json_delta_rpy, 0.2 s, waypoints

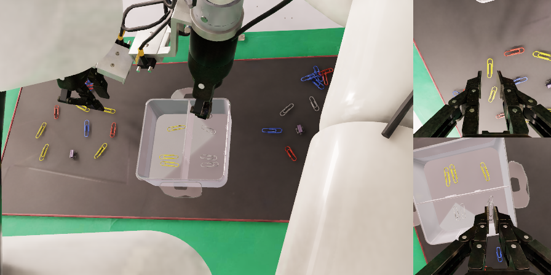R 426 -40 72, 0 24 -97, 97 -22 -5, 7. L 473 150 39, 2 -2 -100, -96 26 -2, 20. Camera 4 -205 865, 42 18 -89, 5 -98 -17

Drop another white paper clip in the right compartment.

{"right": {"position": {"x": 0.0, "y": 0.3, "z": -9.0}, "rotation": {"roll": 0.1, "pitch": 0.0, "yaw": 0.0}, "grip": 0.00}, "left": {"position": {"x": -1.2, "y": -0.2, "z": -7.3}, "rotation": {"roll": 0.0, "pitch": 0.1, "yaw": -0.1}}}
